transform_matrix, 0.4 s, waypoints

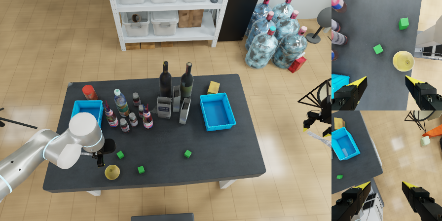R 428 -635 406, 0 0 -100, -34 -94 0, 69. L 456 296 125, -1 0 -100, -99 -14 0, 81. Camera 95 -17 1204, 50 -2 -87, -4 -100 0
right matrix: 0.940 -0.341 -0.003 0.428 -0.341 -0.940 0.004 -0.635 -0.004 -0.003 -1.000 0.406; gripper: 0.069
left matrix: 0.143 -0.990 -0.005 0.456 -0.990 -0.143 0.001 0.296 -0.002 0.005 -1.000 0.125; gripper: 0.081

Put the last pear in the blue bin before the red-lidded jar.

right matrix: 0.940 -0.342 -0.002 0.429 -0.342 -0.940 0.004 -0.635 -0.003 -0.003 -1.000 0.406; gripper: 0.070
left matrix: 0.178 -0.984 -0.007 0.393 -0.984 -0.178 0.002 0.256 -0.003 0.006 -1.000 0.125; gripper: 0.080
